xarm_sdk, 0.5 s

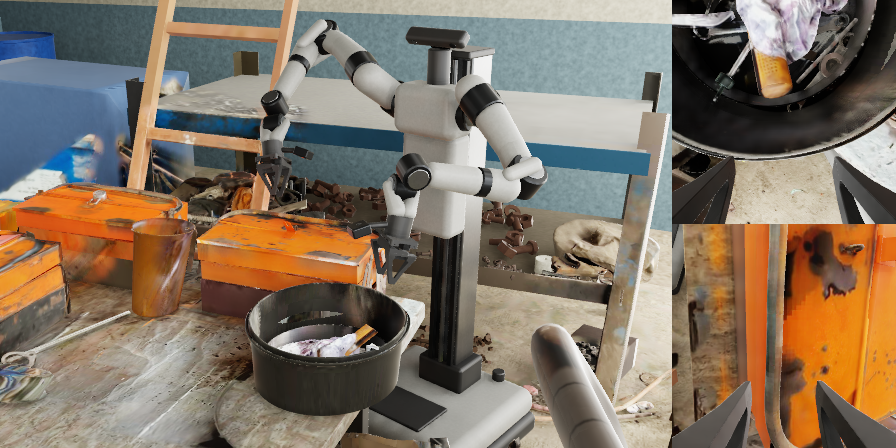R 330 -267 268, 28 37 -88, 86 31 40, 39. L 461 212 212, 24 -7 -97, -50 -86 -6, 63. Camera 1678 1152 887, -70 -63 -34, -67 75 0
right.set_servo_cartesian([330.4, -267.2, 267.8, 155.4, -13.6, 115.9])
right.set_gripper_position(365)
left.set_servo_cartesian([461.5, 212.0, 211.7, -176.2, -14.1, -31.1])
left.set_gripper_position(593)

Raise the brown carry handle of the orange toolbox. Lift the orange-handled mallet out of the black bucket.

right.set_servo_cartesian([333.1, -272.5, 254.7, 155.2, -13.8, 115.5])
right.set_gripper_position(320)
left.set_servo_cartesian([486.2, 206.6, 183.2, -175.9, -14.5, -27.9])
